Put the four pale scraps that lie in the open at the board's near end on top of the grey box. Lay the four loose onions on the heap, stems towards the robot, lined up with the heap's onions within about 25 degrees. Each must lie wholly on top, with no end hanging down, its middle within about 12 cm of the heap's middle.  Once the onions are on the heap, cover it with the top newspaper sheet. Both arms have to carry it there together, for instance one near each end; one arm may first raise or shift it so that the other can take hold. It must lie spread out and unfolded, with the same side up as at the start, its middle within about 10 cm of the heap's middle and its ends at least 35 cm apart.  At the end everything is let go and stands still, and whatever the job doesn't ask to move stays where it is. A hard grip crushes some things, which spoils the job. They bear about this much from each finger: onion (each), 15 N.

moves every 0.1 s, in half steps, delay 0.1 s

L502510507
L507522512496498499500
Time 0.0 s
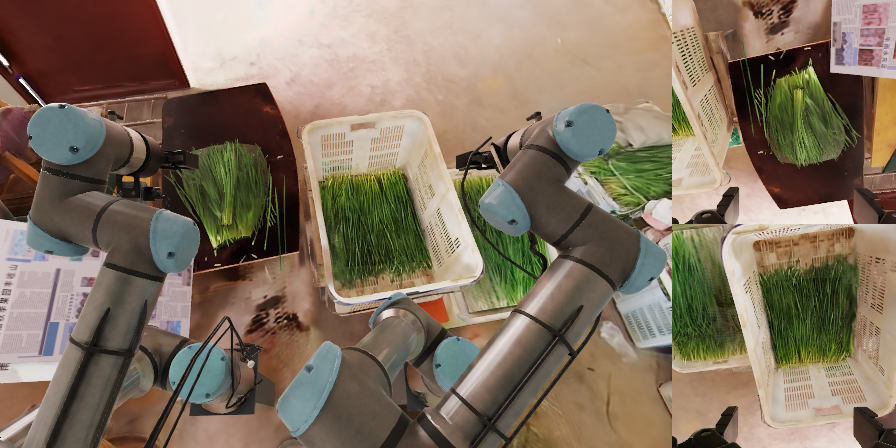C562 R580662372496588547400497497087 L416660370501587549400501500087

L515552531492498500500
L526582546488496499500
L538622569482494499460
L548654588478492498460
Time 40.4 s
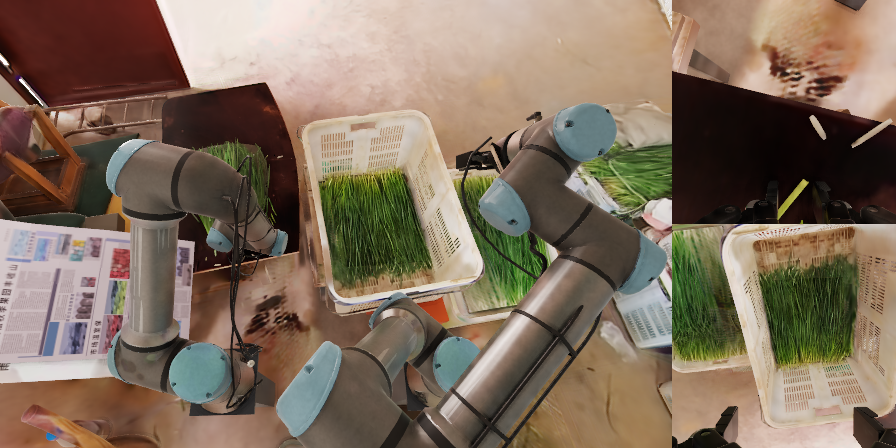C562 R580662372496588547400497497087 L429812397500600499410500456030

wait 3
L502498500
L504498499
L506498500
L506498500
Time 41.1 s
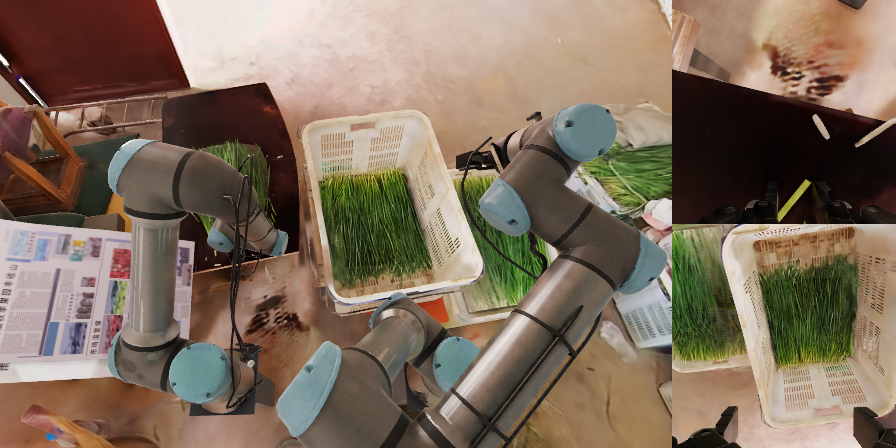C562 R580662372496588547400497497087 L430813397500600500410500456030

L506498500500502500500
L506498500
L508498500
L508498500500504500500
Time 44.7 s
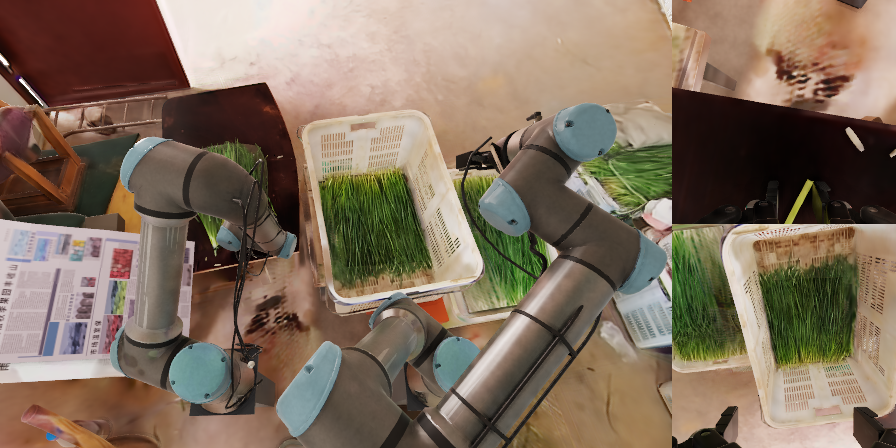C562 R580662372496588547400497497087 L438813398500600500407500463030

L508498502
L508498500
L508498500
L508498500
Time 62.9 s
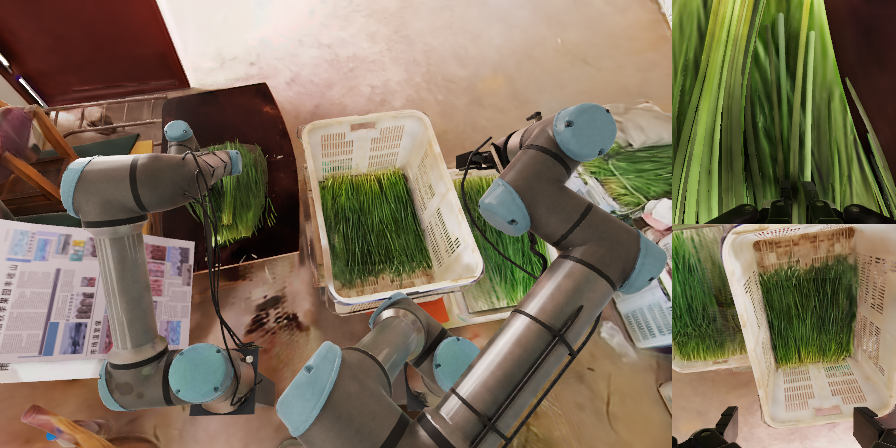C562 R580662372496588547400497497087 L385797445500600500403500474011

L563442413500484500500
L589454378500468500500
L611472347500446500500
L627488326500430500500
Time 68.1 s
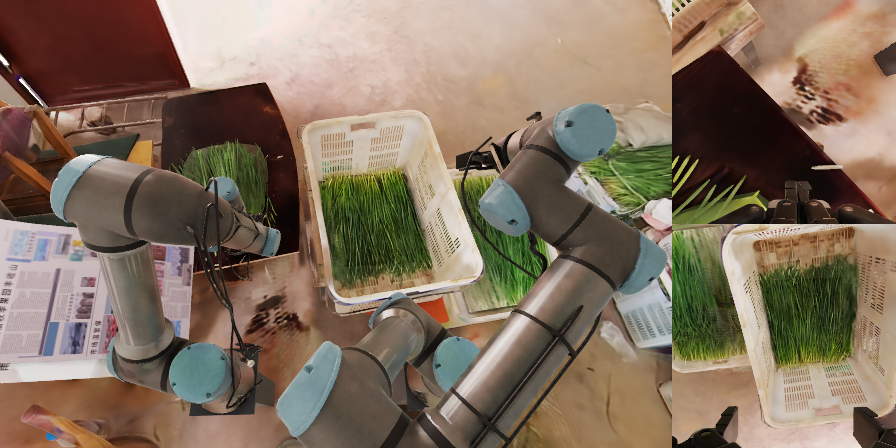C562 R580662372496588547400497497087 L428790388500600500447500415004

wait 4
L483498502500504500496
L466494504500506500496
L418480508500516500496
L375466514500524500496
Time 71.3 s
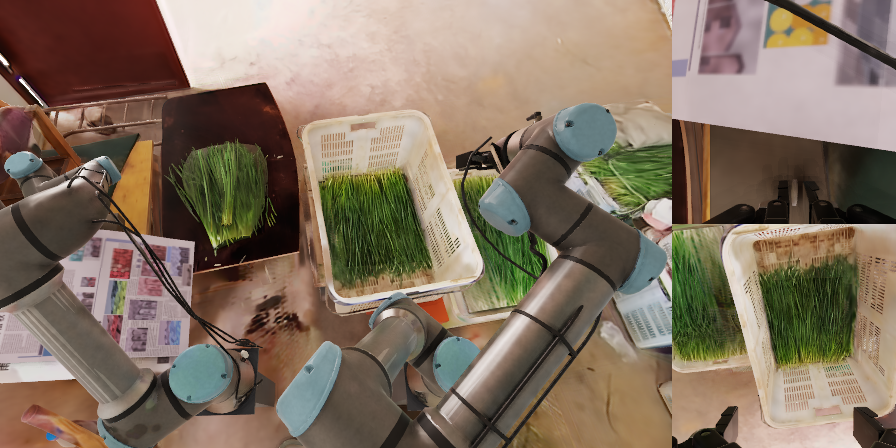C562 R580662372496588547400497497087 L303776397500600500402500480011

hold
hold
hold
hold
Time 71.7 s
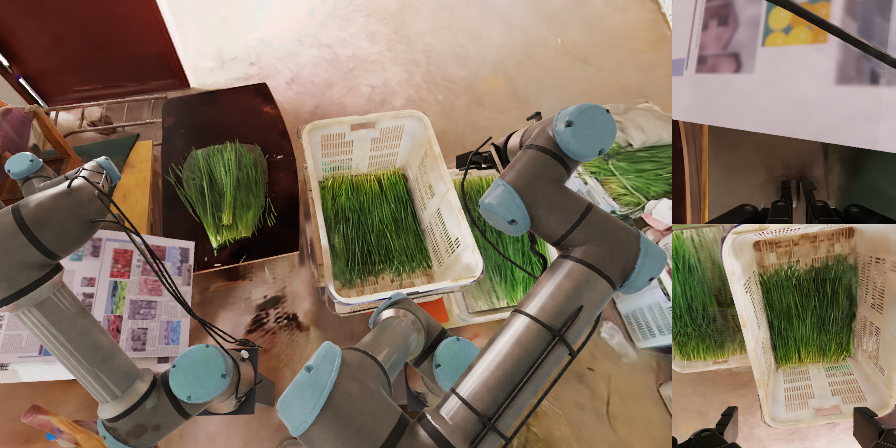C562 R580662372496588547400497497087 L303777397500600500402500480011

hold
L504482501
L508466502
L543452503500506500500
L575440507500512500500
L632450509500522500500
L678462508500530500500
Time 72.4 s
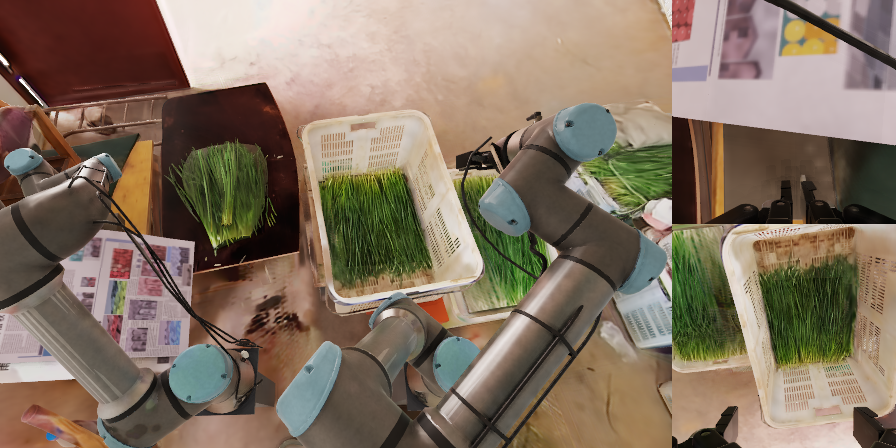C562 R580662372496588547400497497087 L309771397500600500402500483011

L713478506500536500500
L734492504500540500500
L744508496500542500500
L748518489500544500500
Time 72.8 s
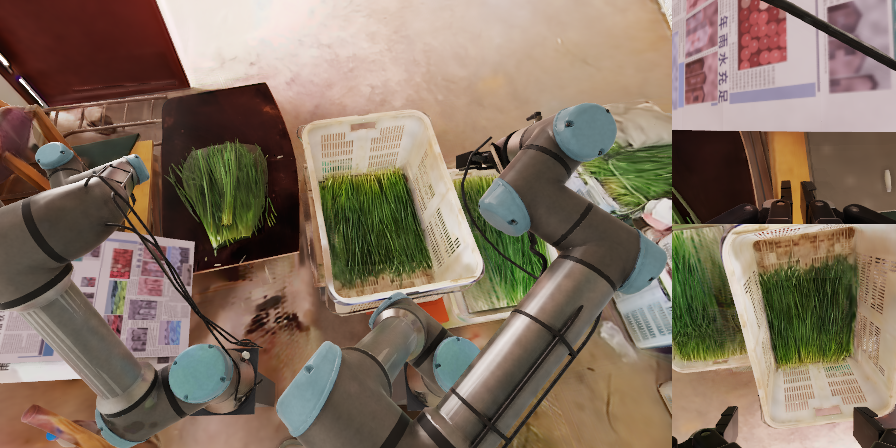C562 R580662372496588547400497497087 L334769398500600500400500498011

L747532478500544500500
L745544469500544500500
L744552465500544500500
L743558460500542500500
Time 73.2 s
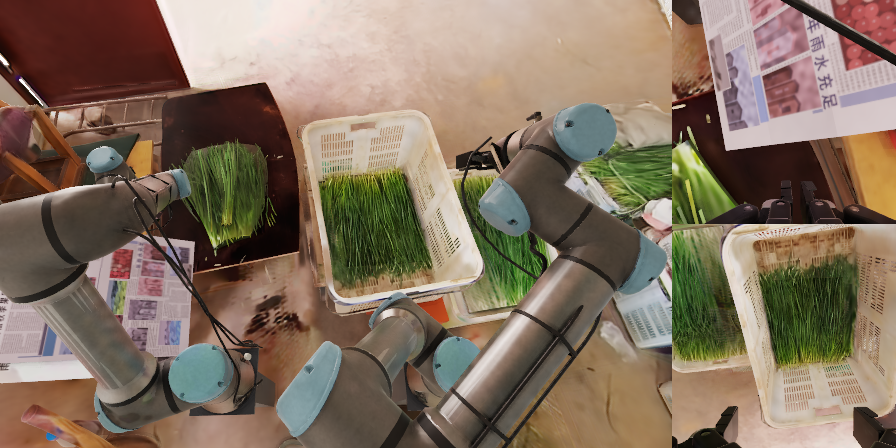C562 R580662372496588547400497497087 L364773396500600500401500516011

L742560458500542500500
L742560456500542500500
L739566453500544500500
L737570451500544500500
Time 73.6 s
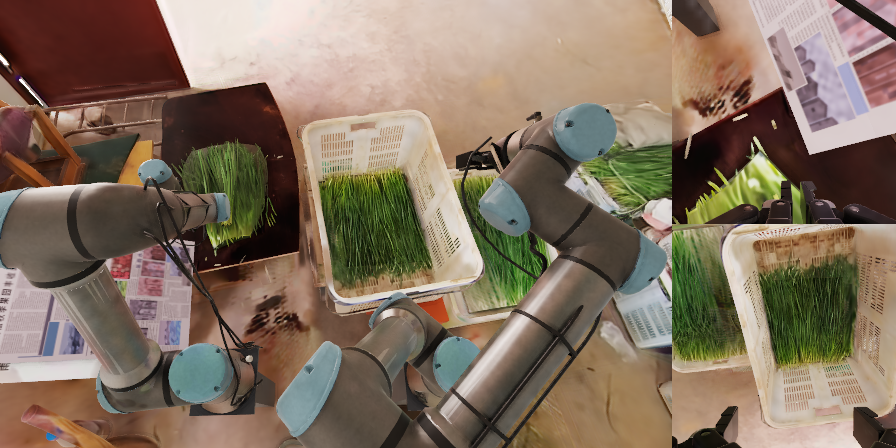C562 R580662372496588547400497497087 L393781392500600499406500533011

L704590444500536500500
L673612436500528500500
L620606440500518500500
L580596446500512500500
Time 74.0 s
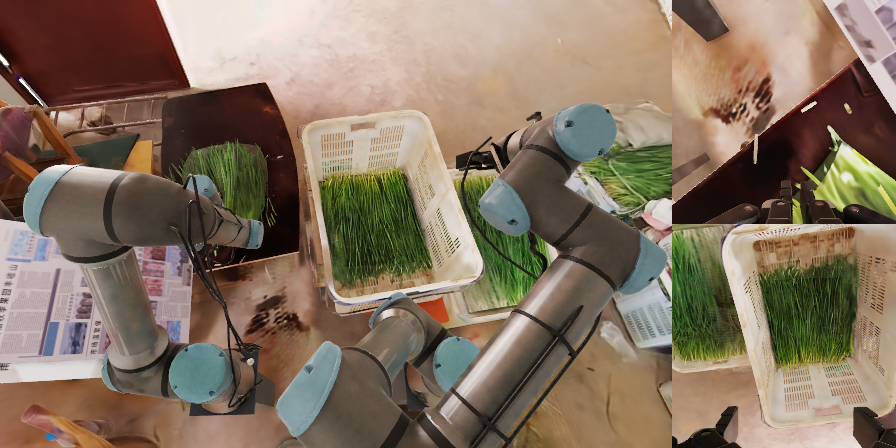C562 R580662372496588547400497497087 L417792386500600500411500546011

L545566462500506500500
L525542475
L512522485
L506510491
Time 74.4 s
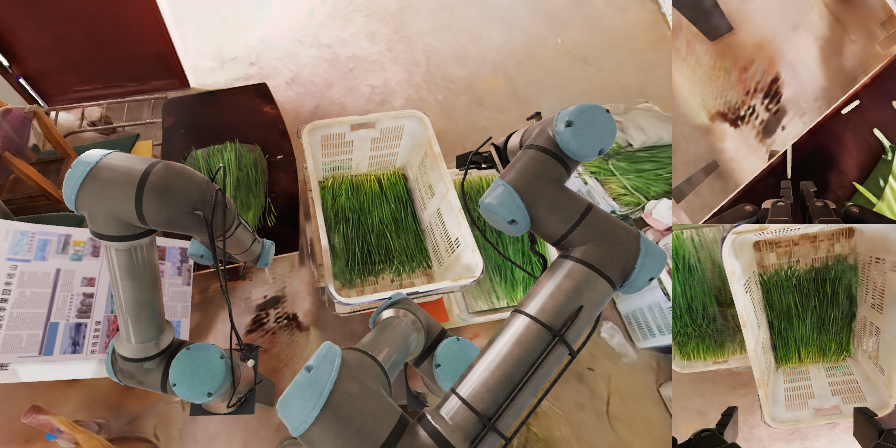C562 R580662372496588547400497497087 L422800382500600500413500549011

L503504495
L501502496
hold
hold
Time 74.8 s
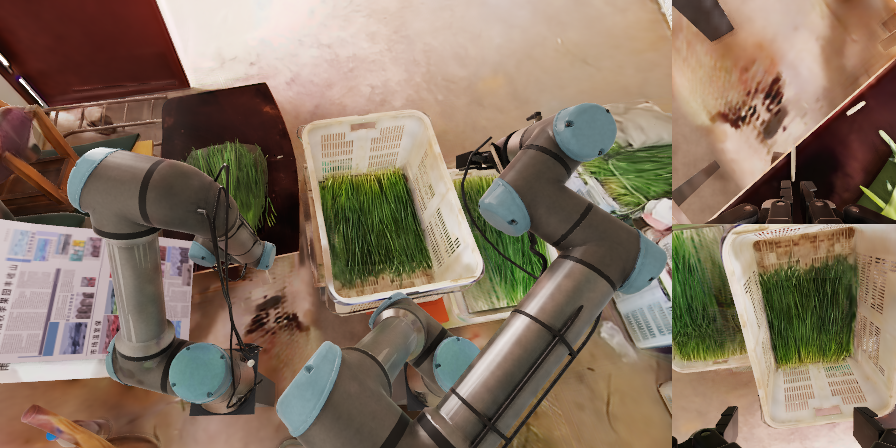C562 R580662372496588547400497497087 L422800381500600500413500549011

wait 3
L499508498
L497518495
L492538490
L487558484
L487562484
L487560486
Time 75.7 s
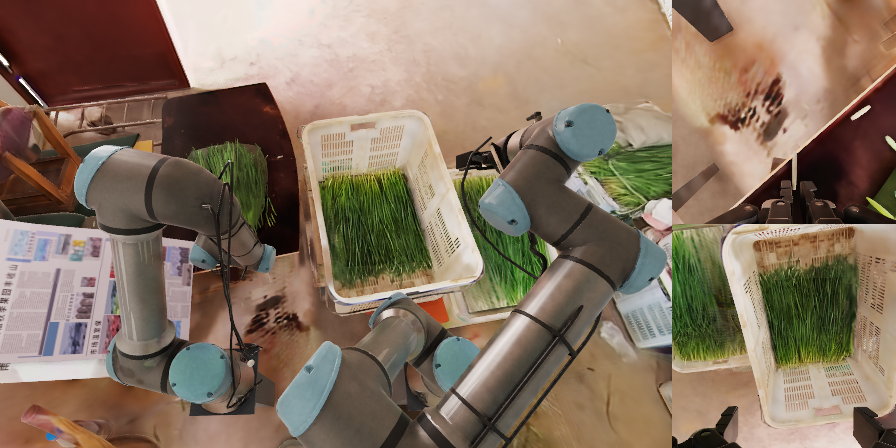C562 R580662372496588547400497497087 L422805380500600500413500549011

L492552492
L495544495
L497532497
L498522501
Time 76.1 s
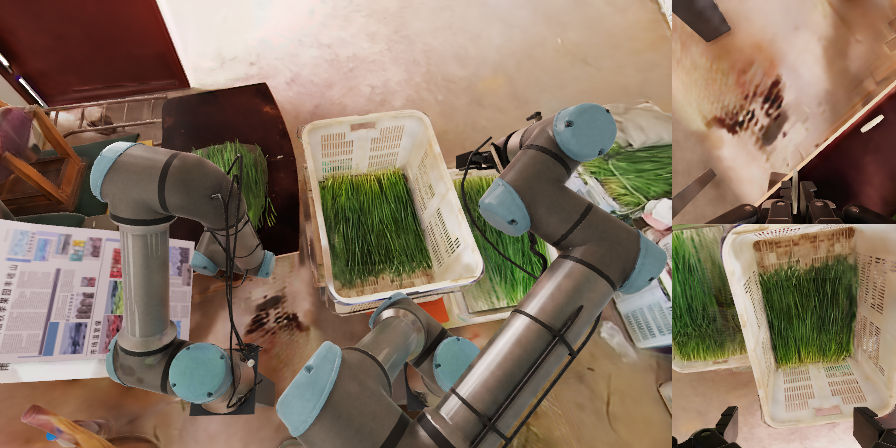C562 R580662372496588547400497497087 L421811378500600499413500549011

L500512502500500500489
L500506502500500500489
L500502502500500500489
hold
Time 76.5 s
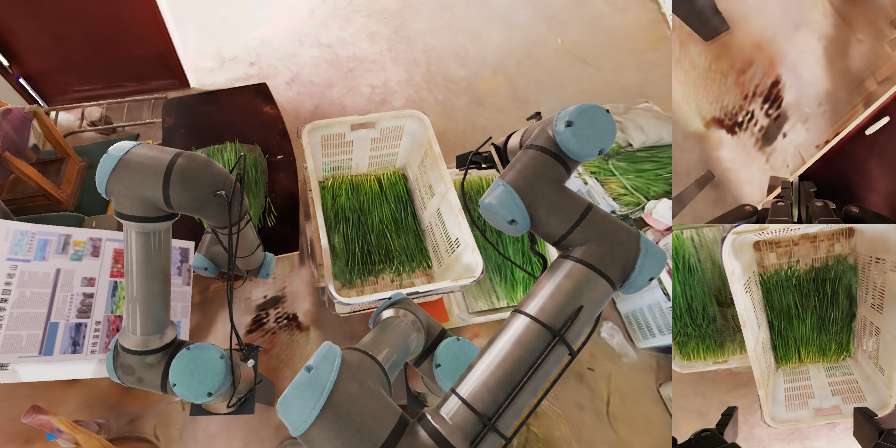C562 R580662372496588547400497497087 L421813378500600499413500549006

L500488502502500500494
L500476502
L497440505
L494408509
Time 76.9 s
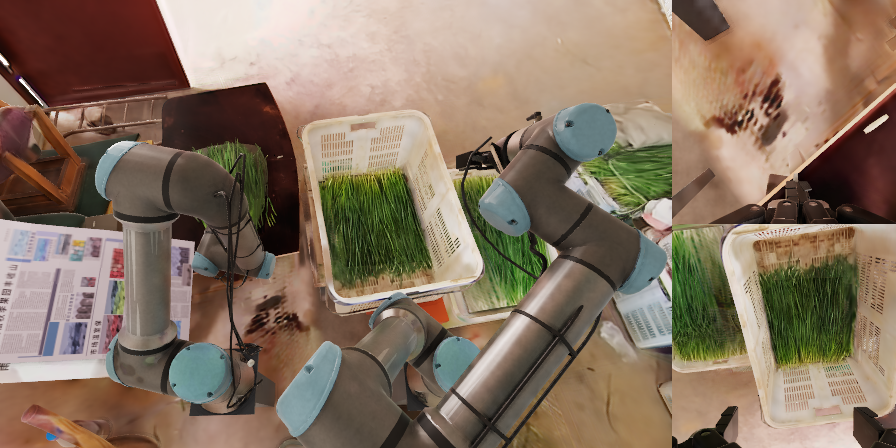C562 R580662372496588547400497497087 L421811379500600500413500549003

L486386523
L477372533
L477390535
L479408536
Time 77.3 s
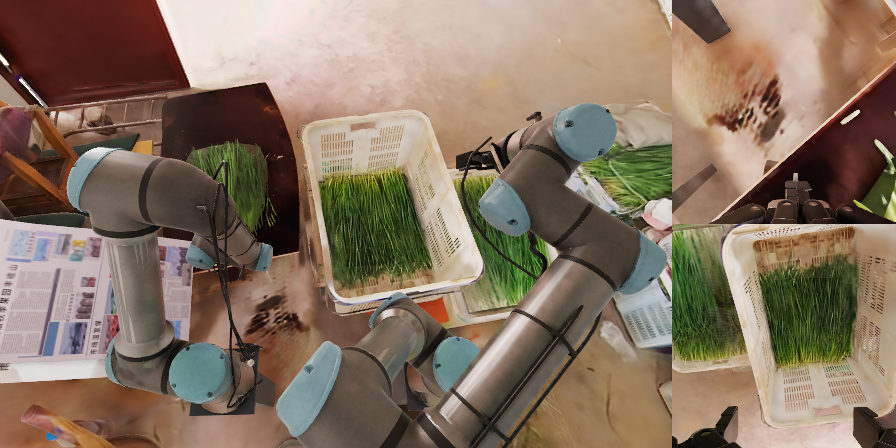C562 R580662372496588547400497497087 L419798382500600500413500549003

L483438525
L490462516
L494478509
L497488503
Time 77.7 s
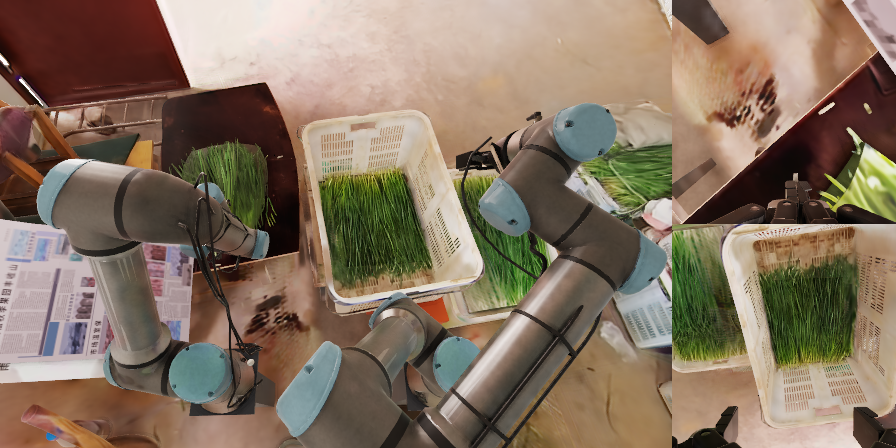C562 R580662372496588547400497497087 L417791384500600500413500549003

L498494501
hold
hold
hold
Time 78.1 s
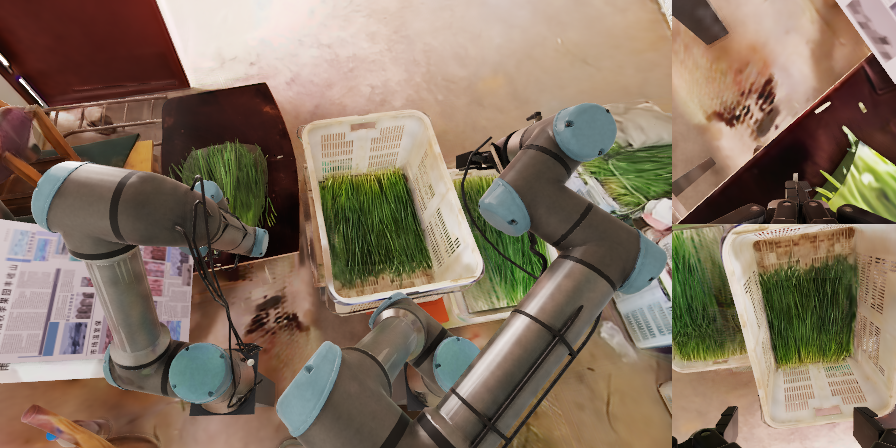C562 R580662372496588547400497497087 L417790385500600500413500549003

L502504499
L502504499
L500504498
L501504496
hold
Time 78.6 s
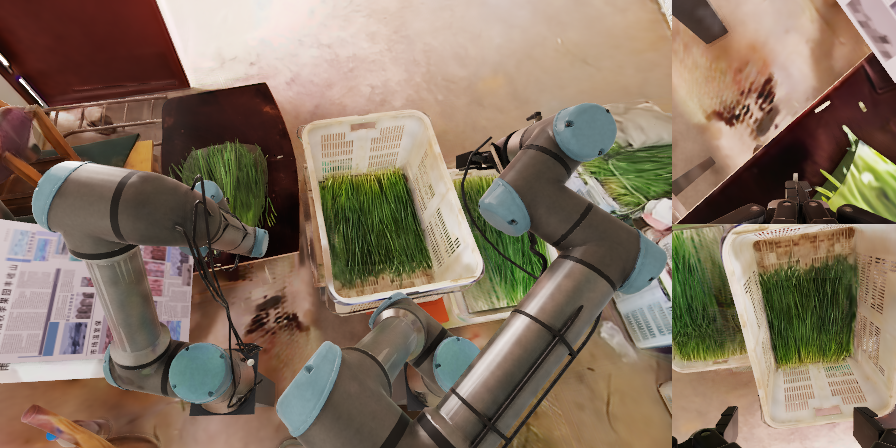C562 R580662372496588547400497497087 L417790385500600500413500549003

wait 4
L484494504500498500497
L467488508500494500497
L419472519500484500497
L375454530500476500497
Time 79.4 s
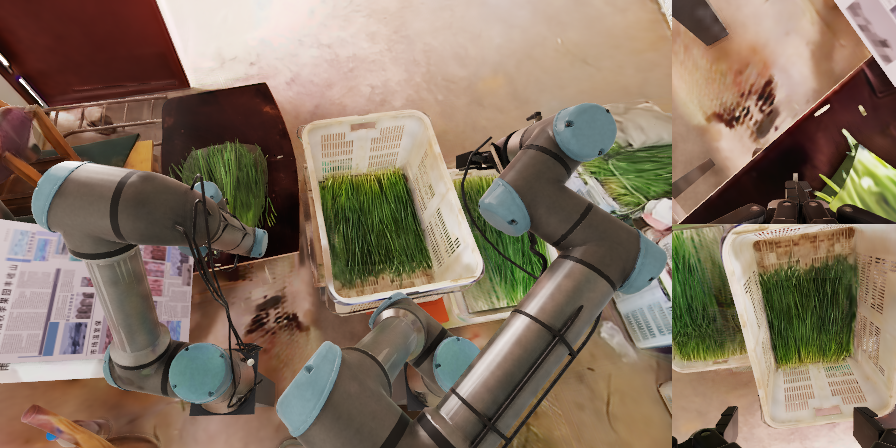C562 R580662372496588547400497497087 L414790385500600500412500547003

L329438539500466500497
L295428545500460500497
L273420548500456500497
L261416549500454500497
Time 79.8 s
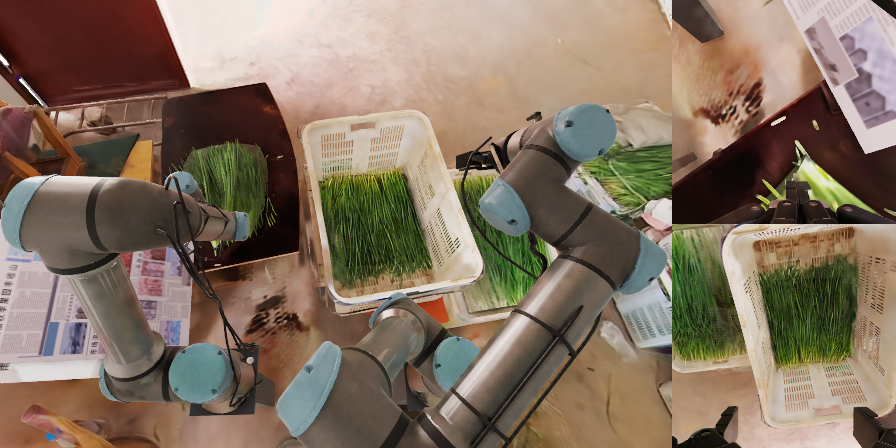C562 R580662372496588547400497497087 L394783389500600499406500534003

L254414549500452500497
L251414548502452500497
L246424541500452500497
L244432534500452500497
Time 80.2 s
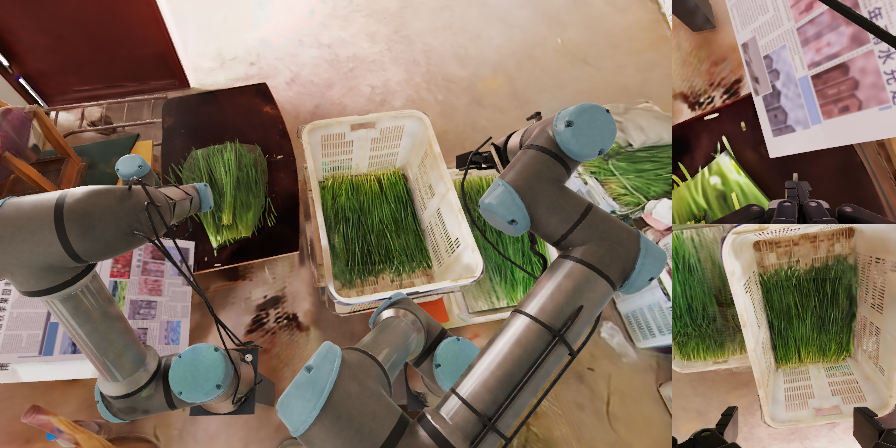C562 R580662372496588547400497497087 L365773396500600500401500515003

L240450523500452500497
L237464512500452500497
L248480502500454500497
L259492497500456500497
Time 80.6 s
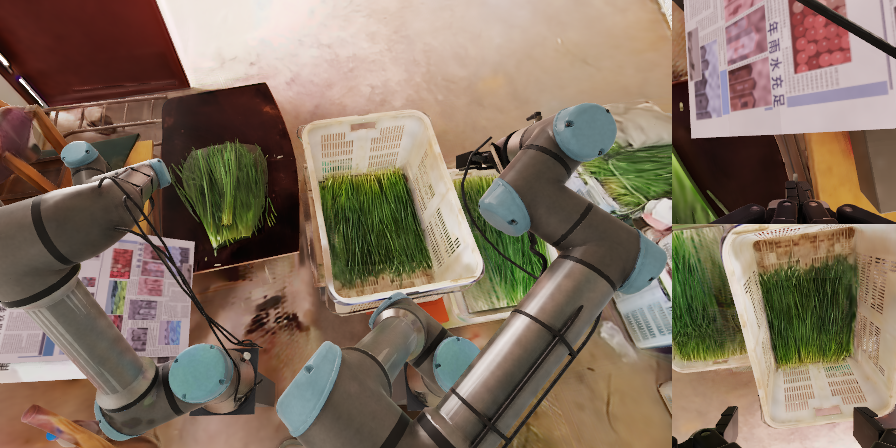C562 R580662372496588547400497497087 L334767399500600499400500495003

L304522492500466500497
L344552489500476500497
L397562490500486500497
L436564492500492500497
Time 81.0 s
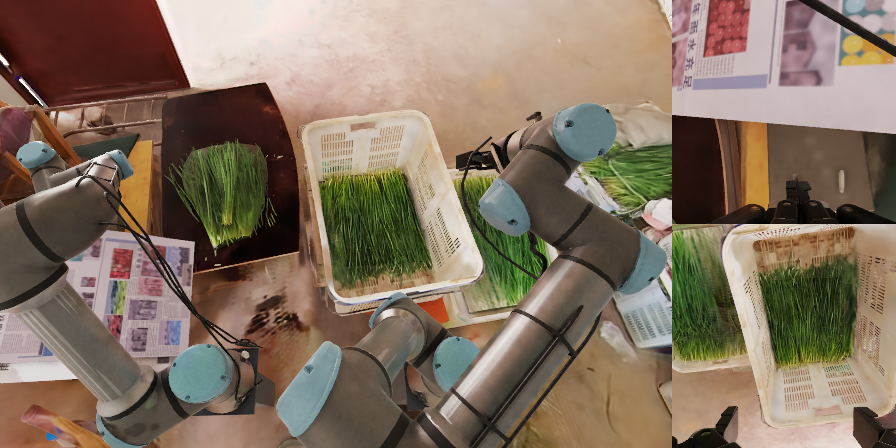C562 R580662372496588547400497497087 L312771398500600499402500482003

L464546497502496500514
L480528499502498500508
L490514499502500500508
L494506500502500500508
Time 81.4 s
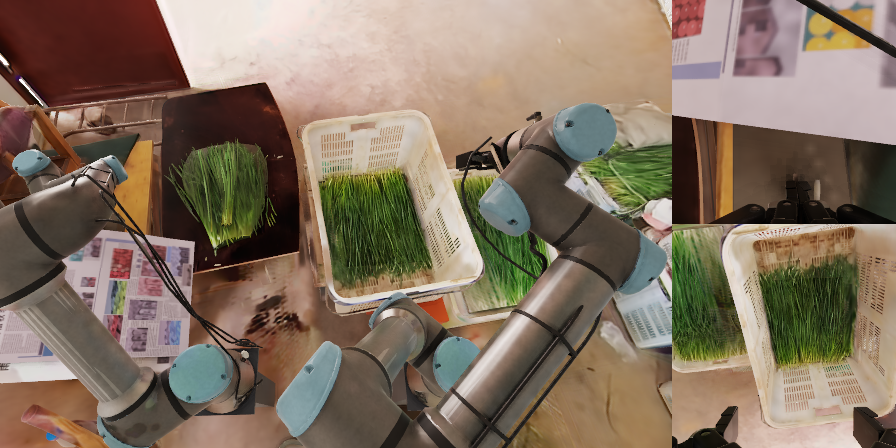C562 R580662372496588547400497497087 L308776397500600500402500480007

L496502501
hold
hold
hold
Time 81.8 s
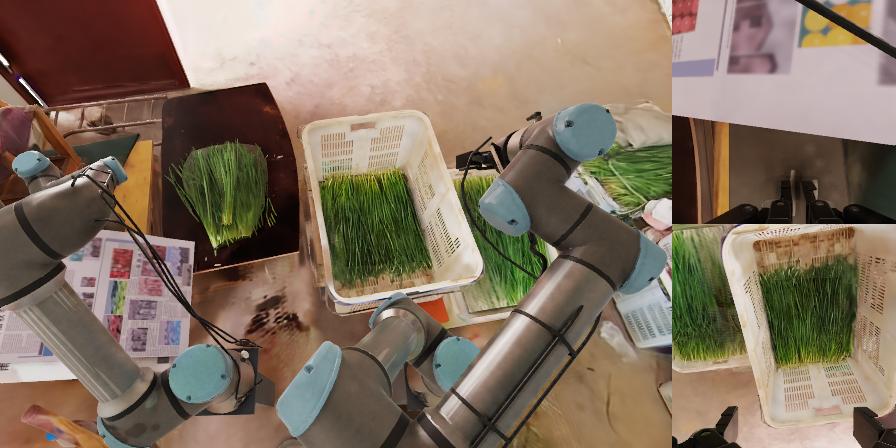C562 R580662372496588547400497497087 L307776398500600500402500480011

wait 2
L504482501
L510466502
L547452504498484500500
L581440506500468500500
L640452509500440500500
